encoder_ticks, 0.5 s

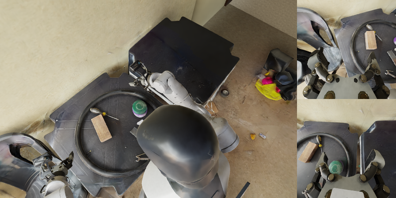R joints -54 -65 82 -113 -64 11 80, 557 -246 249, 80 12 -58, 14 -99 -2, 121. L joints 79 -53 -111 -125 37 -5 -76, 457 343 267, 78 -22 -58, -26 -96 1, 121. Camera 59 127 1198, 32 -31 -90, -69 -72 0
1437,1303,2978,767,1315,2175,2954,121,2952,1448,787,625,2465,1997,1183,121

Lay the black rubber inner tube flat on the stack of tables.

1340,1336,2972,690,1294,2252,2954,105,3050,1446,759,611,2403,2082,1198,105
